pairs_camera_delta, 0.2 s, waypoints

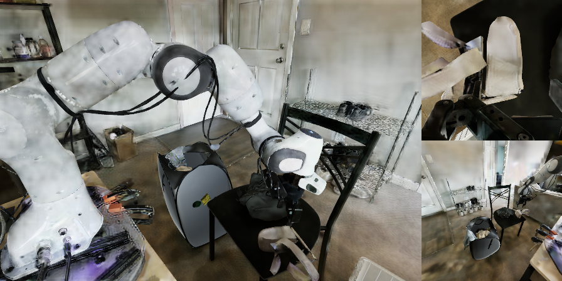R 275 283 794, -6 89 45, -6 -45 89, 81. Camera 479, -3 -89 -45

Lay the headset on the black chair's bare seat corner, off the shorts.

position x=+1 y=+2 z=+1 rotation rx=+0.1 ry=+0.0 rz=-0.1 grip=+1
